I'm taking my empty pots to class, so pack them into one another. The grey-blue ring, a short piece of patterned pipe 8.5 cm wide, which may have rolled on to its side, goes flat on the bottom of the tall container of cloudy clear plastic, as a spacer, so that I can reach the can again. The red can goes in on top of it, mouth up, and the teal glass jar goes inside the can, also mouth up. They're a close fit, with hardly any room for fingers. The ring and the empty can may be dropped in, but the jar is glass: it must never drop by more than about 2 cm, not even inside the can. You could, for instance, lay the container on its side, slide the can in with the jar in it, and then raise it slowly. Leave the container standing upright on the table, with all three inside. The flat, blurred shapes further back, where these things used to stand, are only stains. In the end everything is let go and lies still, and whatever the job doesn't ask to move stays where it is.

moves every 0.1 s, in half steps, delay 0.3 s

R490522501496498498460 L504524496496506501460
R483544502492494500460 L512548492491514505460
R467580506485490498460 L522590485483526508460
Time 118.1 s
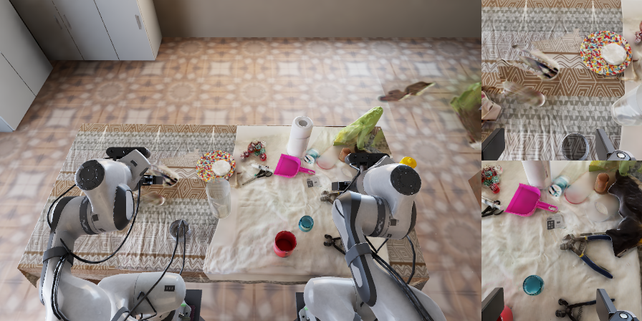C556 R590725371499590544600502499088e574674224 L415721376503588547600498499088e427675225

R454608512479486495460 L529620481478536509460
R443634517475482493460 L536648480474546513465
R437650520472480493460 L538664482472550514475
R435658521469478493460 L539672483471554516486
R437662523468480494469 L539676483470554517500
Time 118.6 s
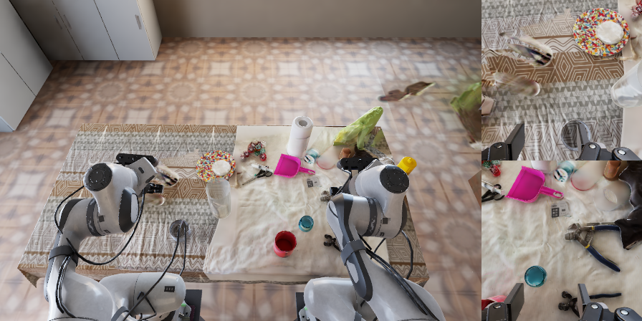C556 R585739371498593536600501504046e576669229 L419736372505593537599501484045e425673228

R441664521466480496479 L535678485468554516500
R444666522466480496489 L532678487467556517500
R452660522469480496500 L523672493468552516500
R461652522470482497500 L516664496468550516500
R472626523473484497500 L508640503472542514500
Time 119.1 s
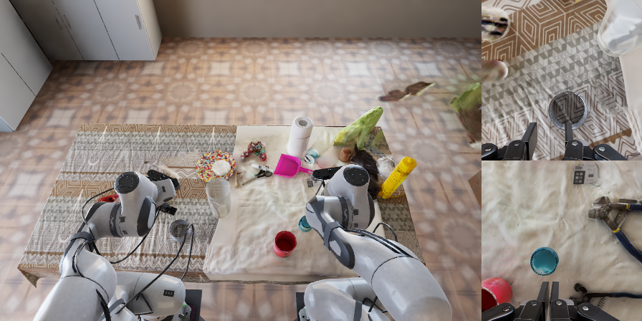C556 R574768372499599517599499517004e579655252 L427768366506598518588503453031e419662243

R482606525479486498500 L501620507477536513500
R488568525486490499496 L498576515484524509500
R489536524493494501514 L495542518491516505500
R491512519 L495518521497510503500
R491498519 L495504518500506503500
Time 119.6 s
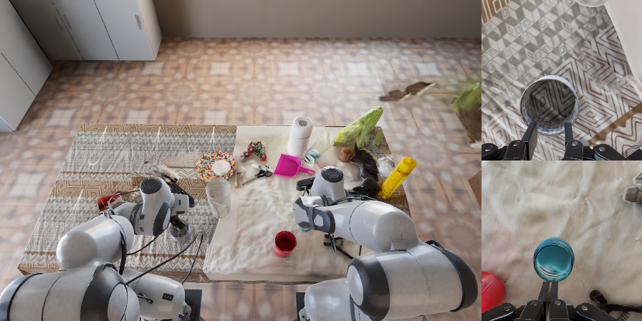C556 R570791372501600501597499526004e577647281 L429792363501600501575500434031e419649271

R491494514503498503491 L498498515
R491494511503498503486 L498498513
R492496510501498501489 L500500508
R494498505 L500502506
hold
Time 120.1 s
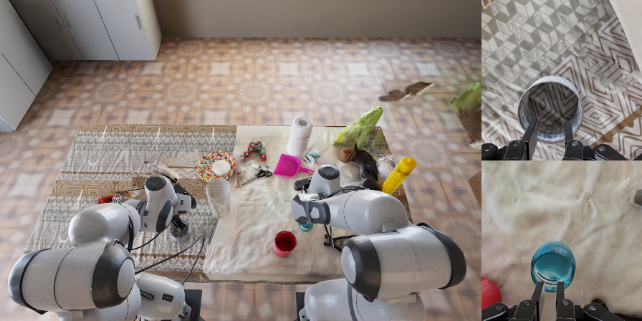C556 R569793374500600499596500527005e576647288 L429794365500600499573500432031e420648280

hold
hold
hold
hold
hold
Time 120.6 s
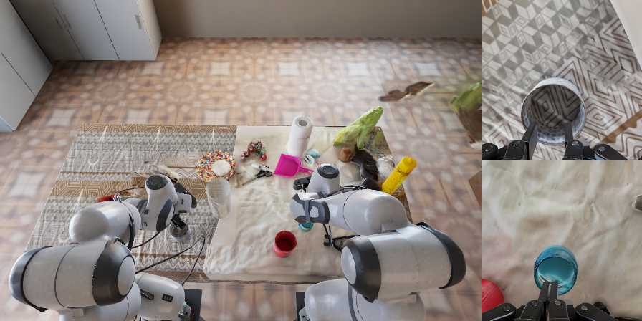C556 R568792374500600500596500528004e576647289 L429795366499600499572500431031e420648281

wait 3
R503510500 L499510499
R504520499 L499520499
R504538499 L500540497
R506552497 L500556494
R506546495 L500550492
R506546492 L500550492
R505540493 L500546494
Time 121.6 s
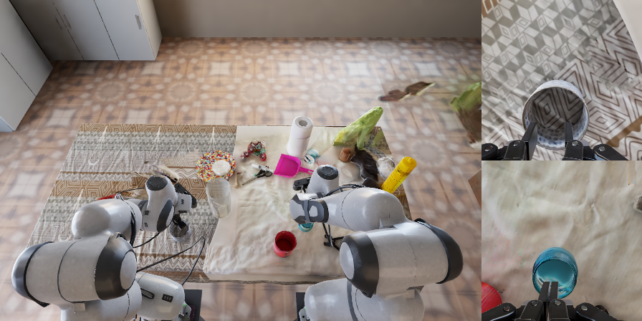C556 R568796375500600500596500528004e576648292 L429798367499600500572501431031e421647286

R504536496 L502542496
R504530496 L502538496
R503524494 L502528496
R503520494 L500524497
R503518497 L501522499
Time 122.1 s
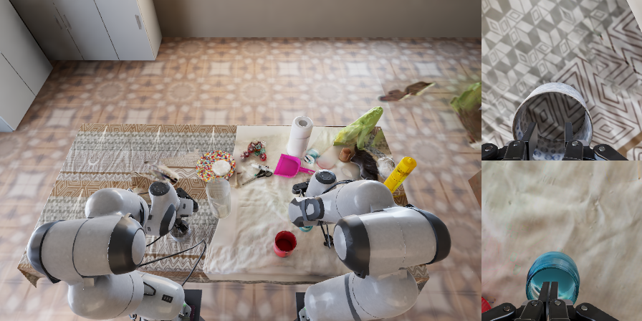C556 R569803375500600499596500528004e575649300 L429805366499600500572501431031e423648296

R503518497 L501522501
R503518497 L503522500
R503516497 L503520500
R503510497 L503514500
R501506499 L503508500
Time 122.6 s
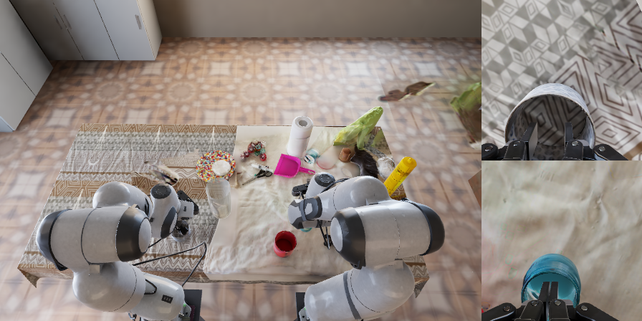C556 R569807374500600499596500528004e574650305 L428809366499600500572501430031e424648302

L503504500
hold
hold
hold
hold
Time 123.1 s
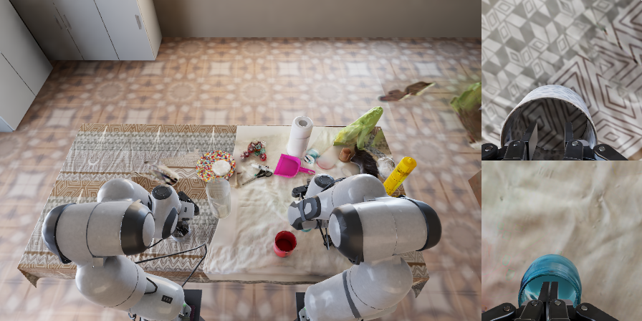C556 R569808374500600499596500528004e574650306 L429811366499600499572501430031e425649304

hold
hold
hold
R500500497500500500540 L500500500501502499540
R500498497500500500540 L500500500501502499540
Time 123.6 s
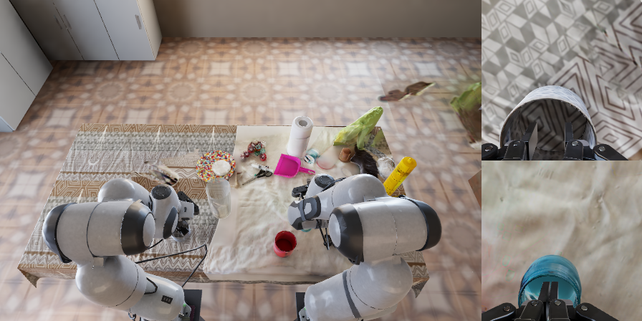C556 R569808374500600500596500528004e574650307 L429811366499600499572500431031e425649305

R500498497500500500540 L500500500501500499540
R500498497500502500537 L500500497500500500540
R501492499500502500532 L500500497500500500537
R500488497500500500532 L500498497500500500537
R500468497500500500532 L500486497500500500537
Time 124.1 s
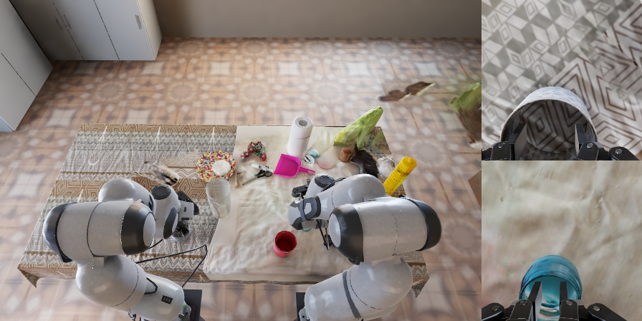C556 R569808374500600500596500528021e574650306 L429811366500600500572500431052e425649305

R500450497500500500532 L500472497500500500537
R499420496500500500532 L500438497500500500537
R499398493500500500532 L499404496500500500537
R498382489500500500532 L500362497500500500537
R496374484500500497532 L496334498501498501537
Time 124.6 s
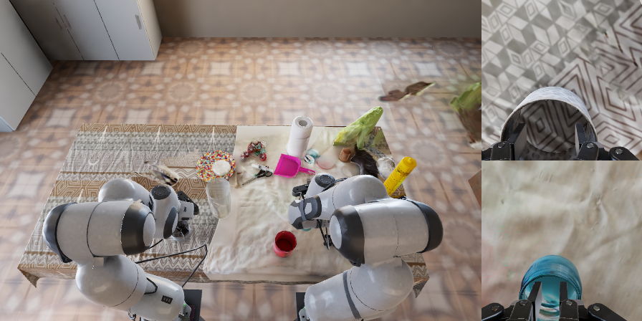C556 R569806375500600500596500528021e575649302 L429810366500600499572500430052e424649300

R491376476500500497532 L499318501504496502537
R493408477500500497532 L493360498506496503537
R487412471499502496532 L494362497504494504537
R483428464497504494532 L499382499501494507537
R476436456497504494532 L507386505500494508537
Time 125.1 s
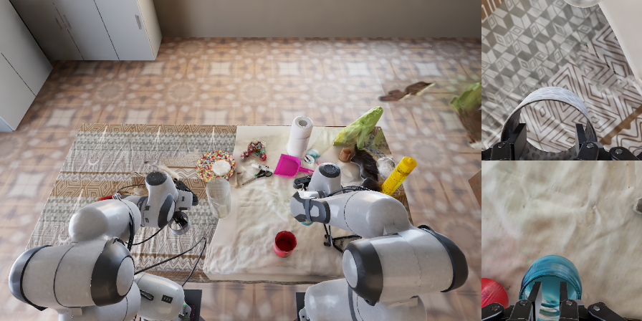C556 R567787374498600501596502529021e577647284 L432787368503600499570497429052e419648277

R474438454499504493532 L514388512500494508537
R482454460500504494532 L511416509500494506537
R478464455499504496532 L523424514498492504537
R475472449499504496532 L536428519497492503537
R467474443499506496532 L547422525497492503537
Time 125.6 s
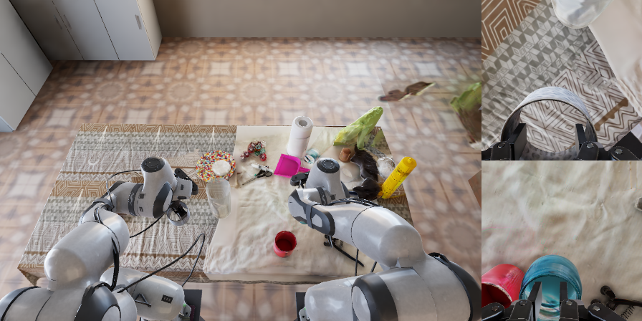C556 R562777370498600500596502529021e579649270 L435769370501600501569500428052e416652262

R474478454499506496532 L536436519496492504537
R472482452499506496532 L543444526496492504537
R473486449499506496532 L549454533496492504537
R466490445499506496532 L562454541494492505537
R475490452499506496532 L547464533493492504537
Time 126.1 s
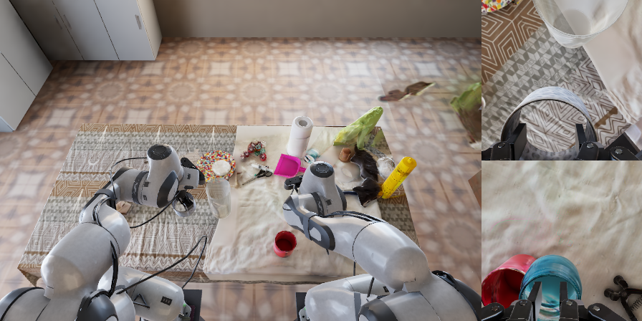C556 R555774364498600500595502530021e580651262 L443758374502600502569500428052e416652262

R475494452500506494532 L551472538493492504537
R474498451500506494532 L556478544493492504537
R470502446500506494532 L566478548493492504537
R478500455500506494532 L552480539494492505537
R483506461500506494532 L551486538494492505537
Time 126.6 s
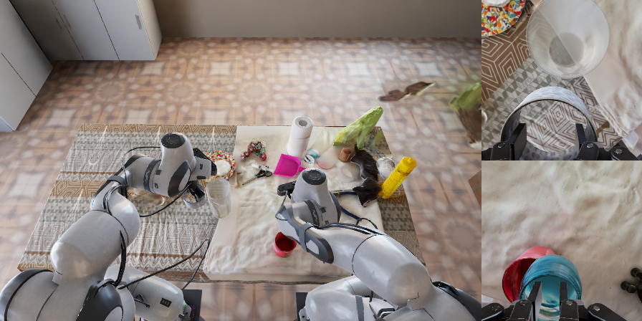C556 R548775357498600500595502530021e582652257 L454753380502600502569500428052e418650269

R487510465500506497532 L544488536494490505537
R489514470500506497532 L541488533496490504537
R490514474502506496532 L537488531496490504537
R492510483503506494532 L527490527496492504537
R496510490504506496532 L522490524496492504537
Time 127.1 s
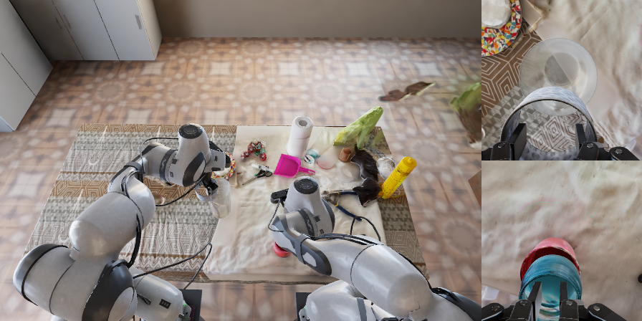C556 R543777351498600499595502530021e584653254 L465752387501600502569500428052e422648278

R500510494504506496532 L518490519496492504537
R503512497504506496532 L515488516497492503537
R503512497503506497532 L512488513497492503537
R501512499503506497532 L511486515497490503537
R500514497502506496532 L511486515497490503537
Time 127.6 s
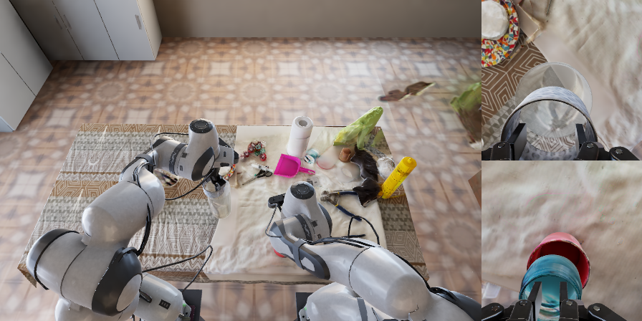C556 R541779348498600499595502530021e584653254 L470752390501600501569500428052e425647284

R501512499502506496532 L509486513497490503537
R500510500502504496532 L504488510497492503537
R500508500502504496532 L500488506497492503537
R501504501502504496532 L496488504497492503537
R501504501502506496532 L494486503497492503537
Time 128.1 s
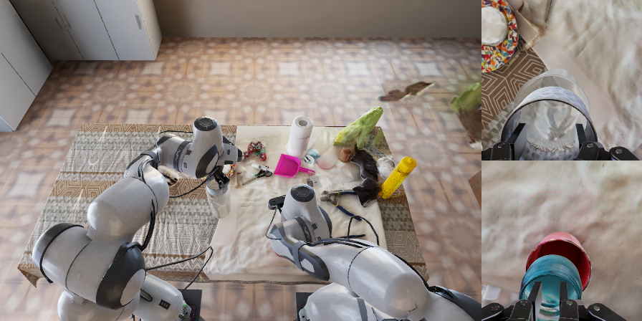C556 R541781348498600499596502529021e584653254 L473752392501600501569500428052e426647286

R501502501502506496532 L494486503497492503537
R503502500502504496532 L493488501497494503537
R504502502500502497532 L493492501497496503537
R506502503501502499532 L493498501499496501537
R506500503501502499532 L494500503500498503537
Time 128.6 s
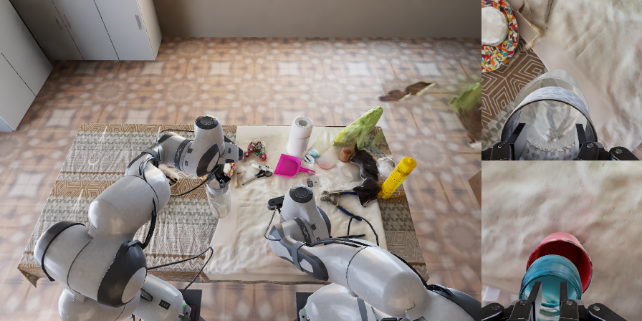C556 R541781347499600500596501528021e583653255 L474751392501600500571499430052e427647287

R506500503501500499532 L494502503501500501537
R506500503501500499532 L496502501501500501537
R506500503500500500532 L496500501501500501537
R506500503500500500532 L496500501501502501537
R504500502500500500532 L497500500501502501537
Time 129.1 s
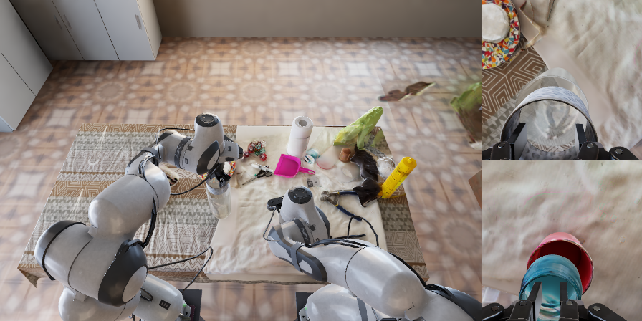C556 R541782348500600500596500527021e583653255 L473751393501600499572499431052e427647287

R503500500500498500532 L497500500501502501537
R503500500500498500532 L497500500501502501537
R501498499500498500532 L497500500501502501537
R501498501500498500532 L496500501501500501537
R501498501500498500532 L497500500500500500537
R501498501500498500532 L497500500500500500537
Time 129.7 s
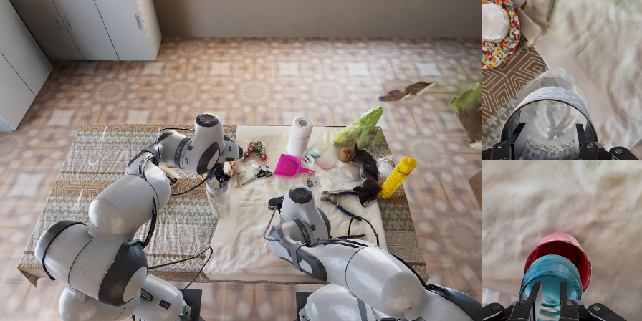C556 R541782348500600500596500526021e583653255 L473751393500600499572499431052e427647287

R501498501500498500532 L499500499500500500537
R500498500500498500532 L500500500500500500537
R500498500500500500532 L500500500500500500537
R503504503500500500532 L500508500500500500537
R507508505500500500532 L500518500500500500537
